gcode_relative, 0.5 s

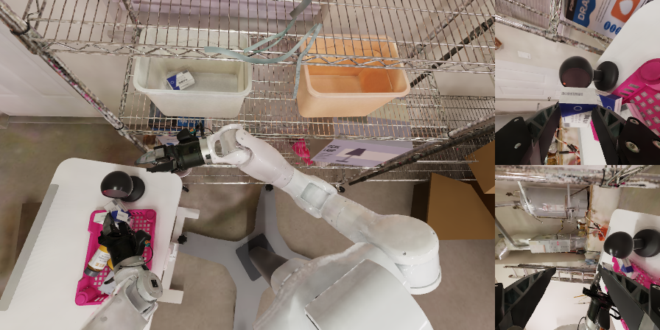R 492 194 268, 29 95 -7, -3 -6 -100, 77. L 444 376 130, 94 3 -35, -34 -20 -92, 43. Camera 225 91 876, 21 -22 -95, -52 -85 8

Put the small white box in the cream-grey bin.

T1 G91 G1 X-2.6 Y3.1 Z-3.3 A0.6 B0.5 C1.0 S78.1
T2 G91 G1 X0.0 Y-15.2 Z23.2 A-0.2 B-3.7 C-12.8 S0.0
